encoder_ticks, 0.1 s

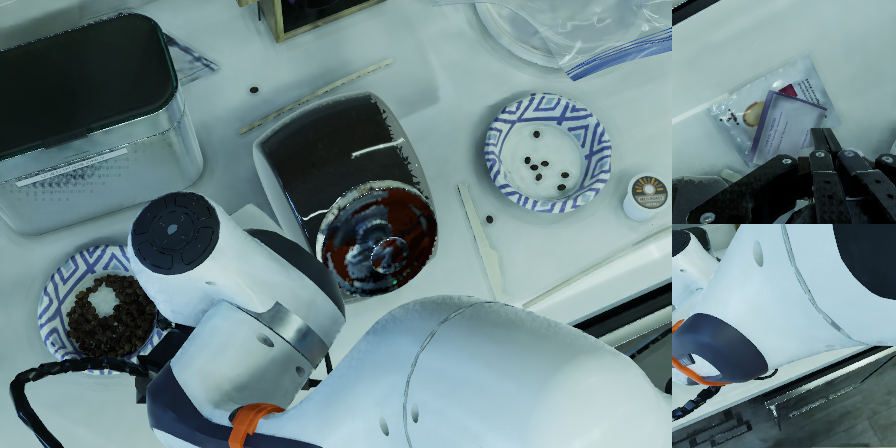R joints 19 9 29 -133 -9 141 57, 347 379 74, 0 -2 -100, 5 100 -2, 4. Camera 105 267 1118, 33 0 -94, -1 -100 0
2259,2152,2377,531,1942,3648,2694,4

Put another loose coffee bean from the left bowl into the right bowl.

2220,2050,2385,413,2030,3691,2462,0
